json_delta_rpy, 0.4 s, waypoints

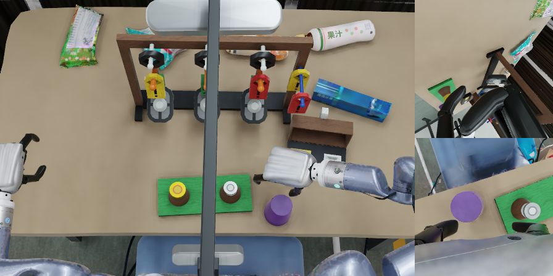R 273 -154 134, -24 14 -96, 30 95 7, 70, tips -14 79 144, -25 134 154, -27 73 96, -43 81 86, -57 79 69. L 330 389 176, 50 -63 -59, 83 16 54, 55, tips 24 79 133, 44 124 147, 37 72 86, 53 78 76, 67 77 62. Camera -72 0 1278, 38 0 -93, 1 -100 0

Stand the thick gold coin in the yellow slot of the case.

{"right": {"position": {"x": 19.9, "y": 83.6, "z": -18.5}, "rotation": {"roll": 9.4, "pitch": 22.6, "yaw": -6.1}, "thumb": {"thumb_x": 0.1, "thumb_y": 0.5, "thumb_z": -0.4}, "index": {"index_x": 0.0, "index_y": -0.8, "index_z": 0.0}, "middle": {"middle_x": 0.0, "middle_y": 0.0, "middle_z": -0.1}}, "left": {"position": {"x": -0.1, "y": -0.1, "z": -0.1}, "rotation": {"roll": 0.0, "pitch": 0.0, "yaw": 0.1}, "grip": 0.58, "thumb": {"thumb_x": -0.1, "thumb_y": 0.2, "thumb_z": -0.2}, "middle": {"middle_x": 0.0, "middle_y": 0.0, "middle_z": -0.1}}}
